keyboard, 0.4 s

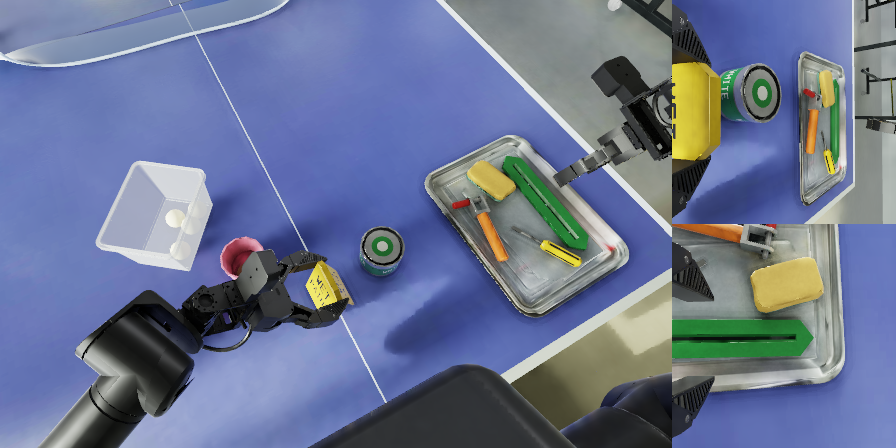R 481 638 419, -9 98 16, 89 1 45, 71. L -4 661 201, 74 55 39, 46 1 -89, 80. Camera 756, 0 90 43, 100 0 0

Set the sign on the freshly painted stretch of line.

L> f9 x14
